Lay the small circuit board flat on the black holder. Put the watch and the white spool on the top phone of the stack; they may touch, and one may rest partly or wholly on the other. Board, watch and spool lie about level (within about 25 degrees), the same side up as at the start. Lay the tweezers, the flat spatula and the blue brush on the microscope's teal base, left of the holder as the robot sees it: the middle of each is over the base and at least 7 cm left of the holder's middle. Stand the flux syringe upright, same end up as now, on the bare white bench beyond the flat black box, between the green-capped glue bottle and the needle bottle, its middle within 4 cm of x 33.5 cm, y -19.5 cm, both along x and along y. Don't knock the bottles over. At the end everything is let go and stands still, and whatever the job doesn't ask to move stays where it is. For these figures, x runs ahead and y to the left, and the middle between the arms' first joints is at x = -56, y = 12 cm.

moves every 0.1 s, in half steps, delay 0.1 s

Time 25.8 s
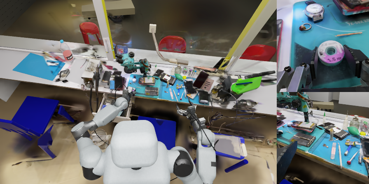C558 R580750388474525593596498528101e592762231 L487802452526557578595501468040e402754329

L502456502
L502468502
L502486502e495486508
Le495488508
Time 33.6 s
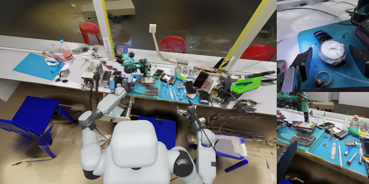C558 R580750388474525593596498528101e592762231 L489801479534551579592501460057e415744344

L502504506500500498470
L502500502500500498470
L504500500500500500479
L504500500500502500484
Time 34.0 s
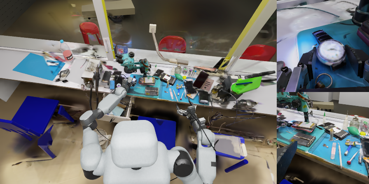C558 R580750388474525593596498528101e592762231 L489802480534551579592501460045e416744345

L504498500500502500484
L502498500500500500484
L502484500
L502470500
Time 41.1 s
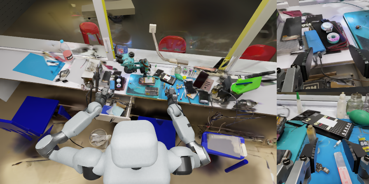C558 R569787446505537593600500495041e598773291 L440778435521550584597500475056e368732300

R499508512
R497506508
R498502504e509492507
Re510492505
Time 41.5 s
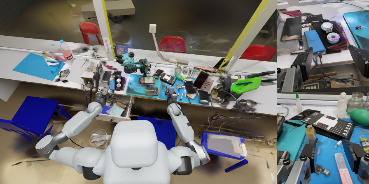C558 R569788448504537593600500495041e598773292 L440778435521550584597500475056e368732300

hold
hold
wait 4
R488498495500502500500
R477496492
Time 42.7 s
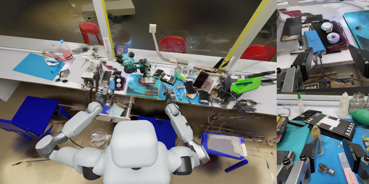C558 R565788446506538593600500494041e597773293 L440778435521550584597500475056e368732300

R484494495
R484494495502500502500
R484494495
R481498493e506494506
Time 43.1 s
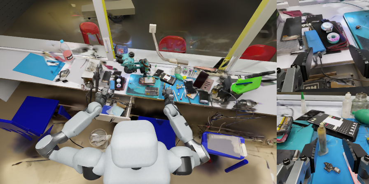C558 R563787446506537593600500494041e598773294 L440778435521550584597500475056e368732300

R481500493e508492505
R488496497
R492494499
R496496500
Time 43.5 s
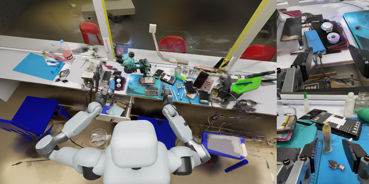C558 R561787445506537593600500494041e599772294 L440778435521550584597500475056e368732300

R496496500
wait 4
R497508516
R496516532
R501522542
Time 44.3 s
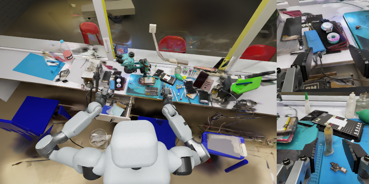C558 R560788448505536593600501494041e597772297 L440778435521550584597500475056e368732300

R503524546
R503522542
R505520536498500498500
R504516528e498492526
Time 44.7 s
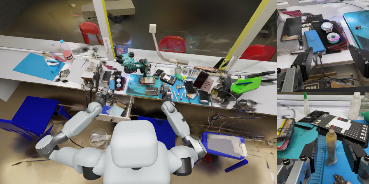C558 R560791455505537593600500494041e595772302 L440778435521550584597500475056e368732300

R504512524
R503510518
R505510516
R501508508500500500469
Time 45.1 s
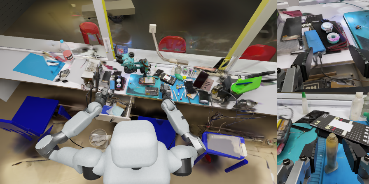C558 R560793460505537593600500494041e594771306 L440778435521550584597500475056e368732300

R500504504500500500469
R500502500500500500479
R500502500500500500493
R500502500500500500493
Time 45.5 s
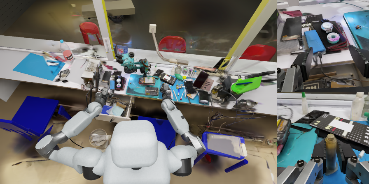C558 R560793461505537593600500494018e594771307 L440778435521550584597500475056e368732300

R500502500500500500493
R500490500
R500480500
R500458502
R504444502
R504456504
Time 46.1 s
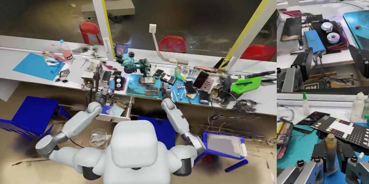C558 R560789460505538592600500495018e594771307 L440778435521550584597500475056e368732300

R502480502
R502496500
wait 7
R505500516
R508500531
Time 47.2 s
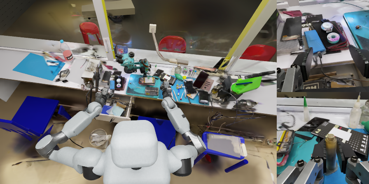C558 R560785461505537593600500495018e594770309 L440778435521550584597500475056e368732300

R514502551
R513504561500504500490
R517504567
R515506567500504500490
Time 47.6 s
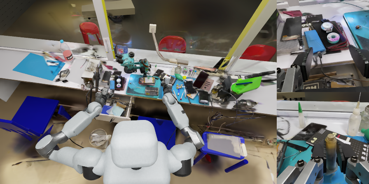C558 R563785471506537593600500493018e592768316 L440778435521550584597500475056e368732300

R521506567
R517506567498504500490
R517504567498506500490
R515504567
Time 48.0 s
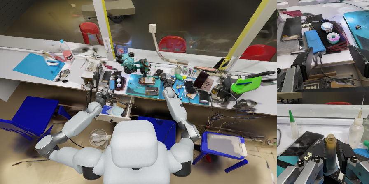C558 R567785486509537592599500490018e586763328 L440778435521550584597500475056e368732300

R517506565500504500490
R521508561
R514508555498504500490
R516508549
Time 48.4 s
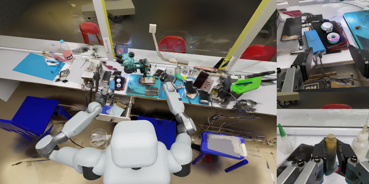C558 R570785497511537592599500488018e580758337 L440778435521550584597500475056e368732300

R511512543500504498490
R511518537
R504526528
R508524521
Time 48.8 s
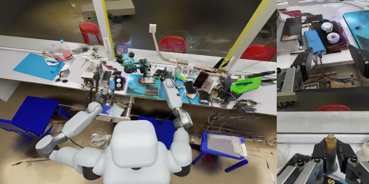C558 R572786506513536592599500486018e574752345 L440778435521550584597500475056e368732300

R507518512
R503518508
R498520506
R496518504
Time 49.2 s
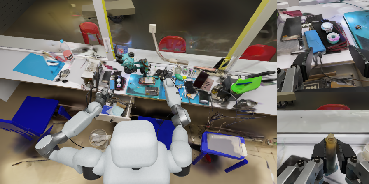C558 R573790509513536592599500486018e570748349 L440778435521550584597500475056e368732300

R498516502
R498514502
R496514500
R496516500
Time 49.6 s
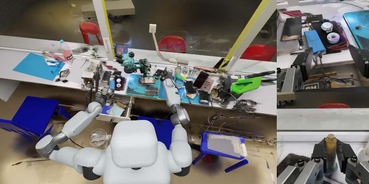C558 R574792509514537592599500485018e569747350 L440778435521550584597500475056e368732300

R494516502
R496512500500500500518
R498506498498500500518
R496502500500500500514
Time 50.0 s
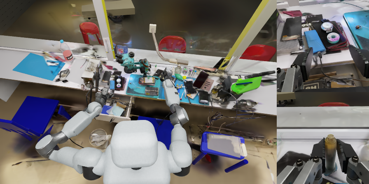C558 R573794509514537592599500485031e567747350 L440778435521550584597500475056e368732300

hold
R498504500
R496504500
hold
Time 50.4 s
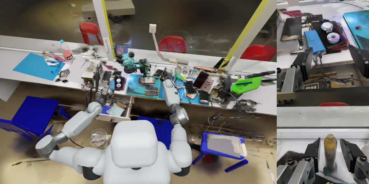C558 R573794509514537592599500485034e568747350 L440778435521550584597500475056e368732300

hold
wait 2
R497494482
R493486466
R490478447
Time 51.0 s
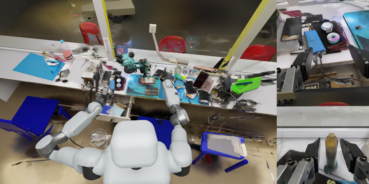C558 R573793506514537592599499485034e571751346 L440778435521550584597500475056e368732300

R483472437
R481472433500492500500
R483476431498488500500
R495486430496478498500
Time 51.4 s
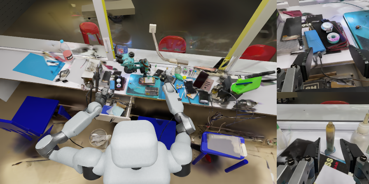C558 R571789493511539592599499489034e583759334 L440778435521550584597500475056e368732300

R493494430492466497500
R503504432490464495500
R499506436490462495500
R501512434488462495500
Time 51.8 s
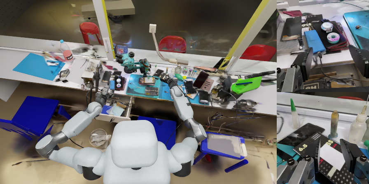C558 R570789481491544590599497512034e597758324 L440778435521550584597500475056e368732300

R505512435488464495500
R505512435490464495500
R505514435490464495500
R507510437489464493500
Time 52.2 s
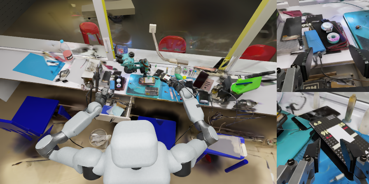C558 R569792466465552578590497543034e611749318 L440778435521550584597500475056e368732300

R510510441489464493500
R512510443490466495500
R514512445490468495500
R512510451490472495500
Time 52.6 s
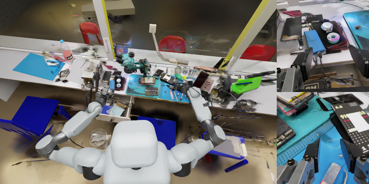C558 R568793455450558564578498563034e617742316 L440778435521550584597500475056e368732300

R513508457492476495500
R511506465494482496500
R512506469496486498500
R507504481498492498500
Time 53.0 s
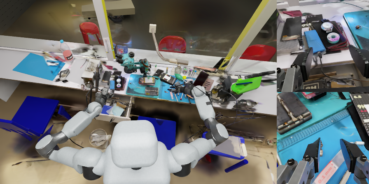C558 R569795446441563551565500576034e619738317 L440778435521550584597500475056e368732300

R509504485
R505502482498498500500
R503504482
R501504486
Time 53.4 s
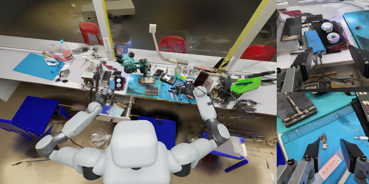C558 R570796443440564549563500577034e621737316 L440778435521550584597500475056e368732300

R501502484
R503502484
R501502486
R501502484
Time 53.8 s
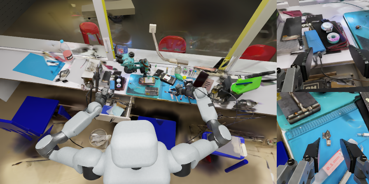C558 R570796440440564548563500578034e622737314 L440778435521550584597500475056e368732300

R501500490
R502500496
hold
hold
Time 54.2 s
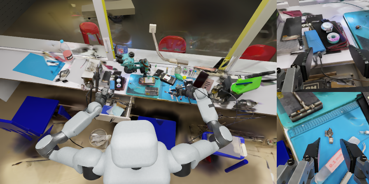C558 R570796438440564548563501578034e622737313 L440778435521550584597500475056e368732300

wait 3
R492510507
R483522515
R475530520500502498500
R476530522
R479528516
